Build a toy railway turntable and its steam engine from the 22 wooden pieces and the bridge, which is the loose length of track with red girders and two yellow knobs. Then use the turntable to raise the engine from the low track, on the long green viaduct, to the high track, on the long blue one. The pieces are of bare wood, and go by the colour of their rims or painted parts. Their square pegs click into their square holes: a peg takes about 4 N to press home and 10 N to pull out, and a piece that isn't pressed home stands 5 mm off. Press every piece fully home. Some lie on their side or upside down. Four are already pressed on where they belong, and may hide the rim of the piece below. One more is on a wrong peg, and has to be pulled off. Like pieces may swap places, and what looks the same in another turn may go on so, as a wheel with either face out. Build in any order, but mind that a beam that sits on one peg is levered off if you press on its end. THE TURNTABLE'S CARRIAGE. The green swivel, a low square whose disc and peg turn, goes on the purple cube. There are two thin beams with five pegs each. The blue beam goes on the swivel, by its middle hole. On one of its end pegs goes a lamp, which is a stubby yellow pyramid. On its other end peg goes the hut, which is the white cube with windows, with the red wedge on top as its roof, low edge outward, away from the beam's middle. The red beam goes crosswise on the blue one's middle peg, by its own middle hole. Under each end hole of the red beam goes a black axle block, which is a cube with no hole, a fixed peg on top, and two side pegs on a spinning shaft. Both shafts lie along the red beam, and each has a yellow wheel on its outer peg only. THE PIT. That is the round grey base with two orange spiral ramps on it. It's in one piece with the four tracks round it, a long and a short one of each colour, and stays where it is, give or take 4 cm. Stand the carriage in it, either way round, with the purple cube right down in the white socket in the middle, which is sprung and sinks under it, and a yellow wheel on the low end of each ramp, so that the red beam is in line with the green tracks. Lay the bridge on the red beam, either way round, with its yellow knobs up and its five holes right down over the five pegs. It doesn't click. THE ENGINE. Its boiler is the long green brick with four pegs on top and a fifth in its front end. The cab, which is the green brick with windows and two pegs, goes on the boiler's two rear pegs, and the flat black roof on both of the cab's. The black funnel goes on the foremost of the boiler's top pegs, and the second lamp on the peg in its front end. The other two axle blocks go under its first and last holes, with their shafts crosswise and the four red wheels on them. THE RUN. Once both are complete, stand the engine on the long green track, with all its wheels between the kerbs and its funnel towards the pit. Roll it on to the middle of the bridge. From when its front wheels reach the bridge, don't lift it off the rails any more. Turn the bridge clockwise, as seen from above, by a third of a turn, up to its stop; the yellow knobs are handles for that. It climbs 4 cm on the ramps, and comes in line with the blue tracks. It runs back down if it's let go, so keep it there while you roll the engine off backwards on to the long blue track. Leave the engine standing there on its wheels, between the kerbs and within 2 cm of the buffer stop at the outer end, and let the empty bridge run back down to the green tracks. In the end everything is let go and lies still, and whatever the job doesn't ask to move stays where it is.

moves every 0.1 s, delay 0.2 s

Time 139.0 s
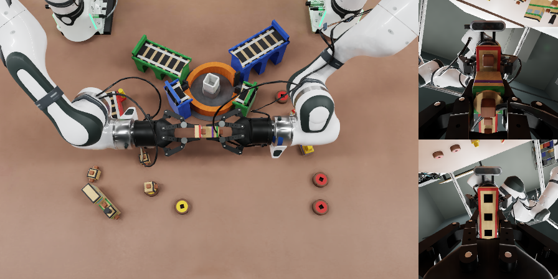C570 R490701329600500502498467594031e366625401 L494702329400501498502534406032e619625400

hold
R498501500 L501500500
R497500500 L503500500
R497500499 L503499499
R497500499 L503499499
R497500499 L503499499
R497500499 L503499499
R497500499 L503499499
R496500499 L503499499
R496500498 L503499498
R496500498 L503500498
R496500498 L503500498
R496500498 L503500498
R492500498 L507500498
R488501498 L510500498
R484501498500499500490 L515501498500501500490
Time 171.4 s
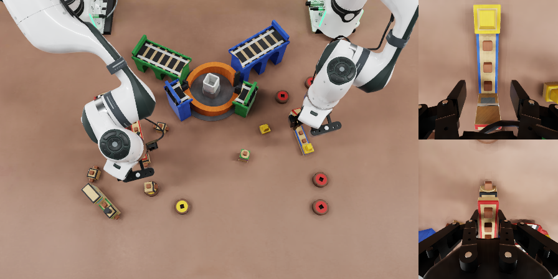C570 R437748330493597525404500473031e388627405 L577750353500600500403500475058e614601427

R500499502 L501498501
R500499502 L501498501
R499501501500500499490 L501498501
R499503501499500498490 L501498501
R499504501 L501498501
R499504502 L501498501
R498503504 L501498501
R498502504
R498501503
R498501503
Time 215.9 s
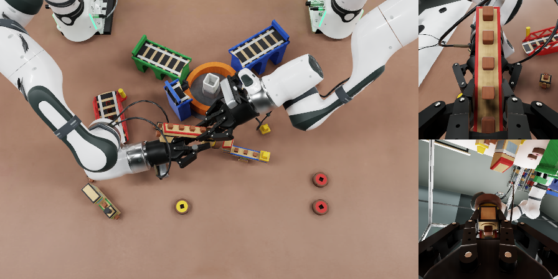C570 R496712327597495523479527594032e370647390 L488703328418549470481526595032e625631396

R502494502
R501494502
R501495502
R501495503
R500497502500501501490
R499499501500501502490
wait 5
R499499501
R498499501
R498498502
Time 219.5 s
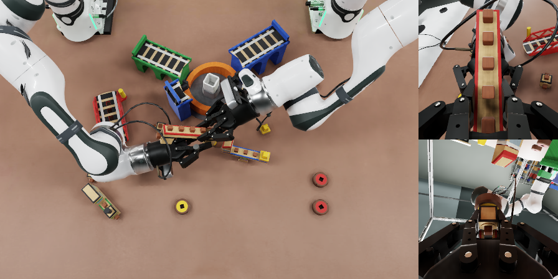C570 R497710327596488524480527594032e370651389 L488703328418549470481526595032e625631396

R500497502
R500497503
R499500501499500504490
R497503500499501506490
R497503500499501506490
R497503500499501506490
R497503501499501506490 L499501502
R497503501499501506490 L499501502
R497502501499500505490 L498500502
R497502501500500504490 L498500502
R496501502 L498500502
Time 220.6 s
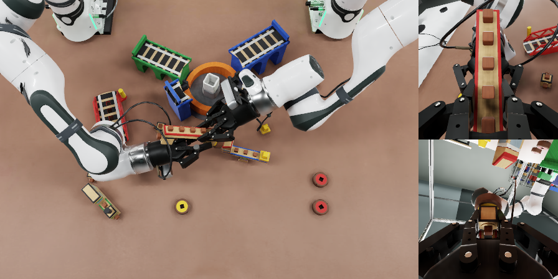C570 R497710327597491523481528594032e370650389 L488703327418549470481526594032e625631396

R497501502 L498500502
R497501501 L498500502
R498501500
hold
hold
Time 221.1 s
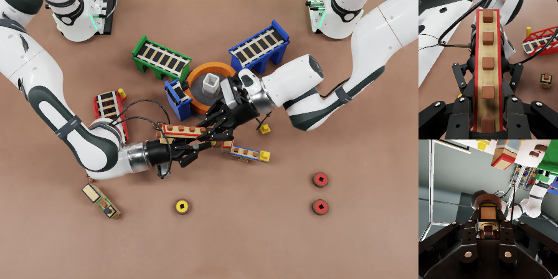C570 R497710327597494523480527594032e370647390 L488703328418549470481526595032e625631396

hold
hold
R499500499500500501526
R499500499500501502526
R499500499500501502526
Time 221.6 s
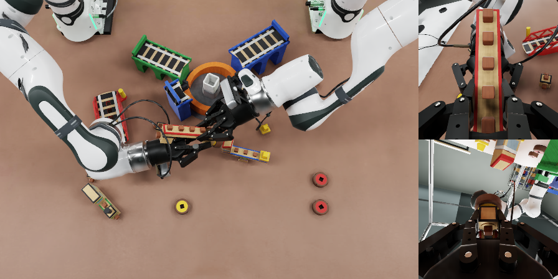C570 R497711328597494523479527594032e370647390 L488704328418549470481526595032e625631396

R499501499499501502517 L500497499
R490505499 L500493498
R481508498 L500492497
R469510496 L500492497
R460510494498501502500 L500492497
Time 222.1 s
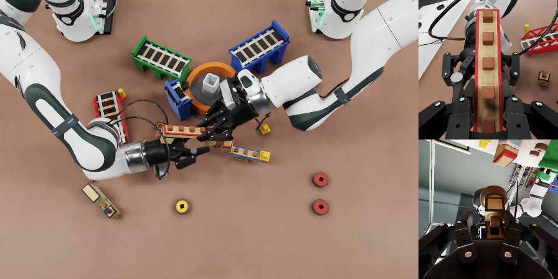C570 R495709326597494523480527594058e368646391 L488705328418550471482525595032e625631396

R459511492488503505500 L512494498500499497490
R462512491478506508500 L524495499502499493490
R468515490465507513518 L545498500506499483490
R473519488457508518518 L564500502509500474490
R478522486451506522516 L580501506511500465490
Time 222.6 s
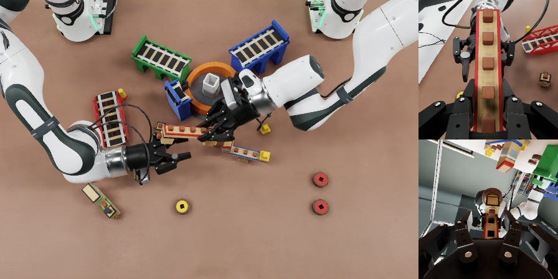C570 R481711321598499519483536592059e363642392 L489704327419551471481525595032e628630397

R480523484449505524500 L589502508512500460490
R483525483449501526500 L583503511511499463490
R485528482449498528500 L573504512510499467490
R489530480450495530500 L556504511507499476490
R491530478451492531500 L545504507504499482490
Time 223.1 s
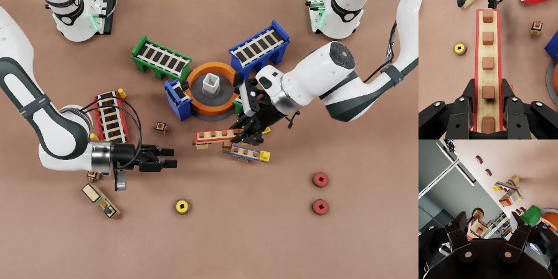C570 R472716314595530502475577559076e364629398 L515703327445581482491516598032e643622405

R493530477453489532500 L530502503502499489490
R494530476455487533500 L520502501501499493490
R496530475458484534500 L513502501501499496490
R497530473459482536500 L510501502501499497490
R500531471462480537500 L510501502501499497490
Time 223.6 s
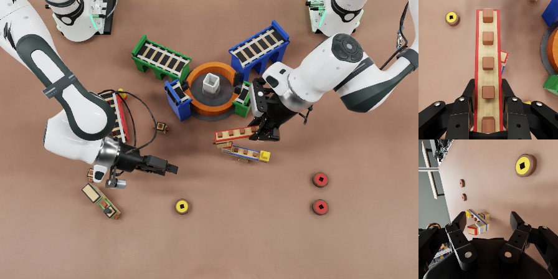C570 R468726305578560484440580506076e373624403 L526704328459590485493513599032e643616410

R504531468464479537500 L510501502501499497490
R508533467468477537500 L509500501500499497490
R511536466471477536500 L507499500500499497490
R514537467477481531500 L504499501
R516535469481483526500 L502499501
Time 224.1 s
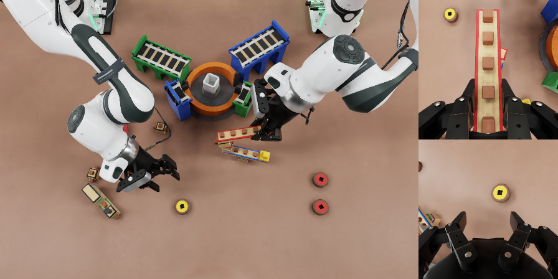C570 R466736298550581470416537460076e388626406 L528704329460591487493512599032e643615411

R518531473486488518500
R517526476489491513500
R516521479492494508500
R515517481494496504500
R514511485495497502500
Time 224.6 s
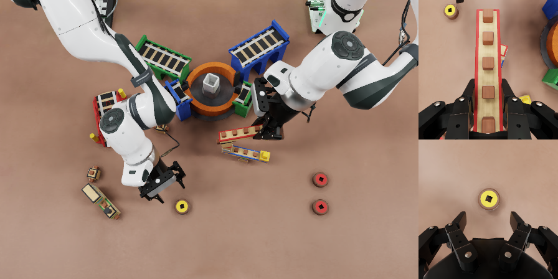C570 R467747291531587463419504442076e402636406 L529704329462592486493513599032e642613412

R513507488496497502500
R512504491496497501500
R512503493496498501500
R512504494497498501500
R511504494497498501500
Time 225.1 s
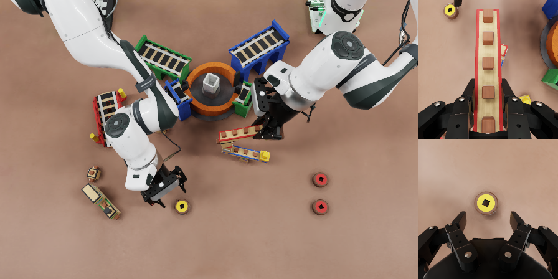C570 R468749289531587462419503441076e403640405 L529704329462592486493513599032e642613412

R511504495497498501500
R508504496498499501500 L498500500
R505503497 L498500500
R501501498 L498500500
R499499499 L498500500
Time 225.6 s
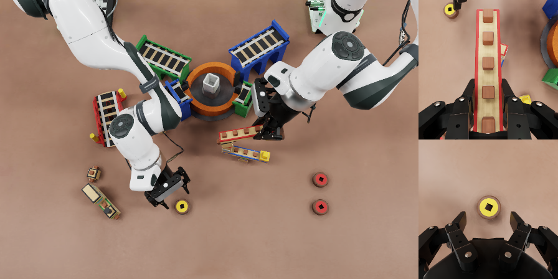C570 R471750288531587461420501440076e404642405 L529704329462592486493512599032e642613412

R498498500 L498500500
R498498501 L498500500
R498498501 L498500500
R499499502 L498500500
R499499502 L498500500
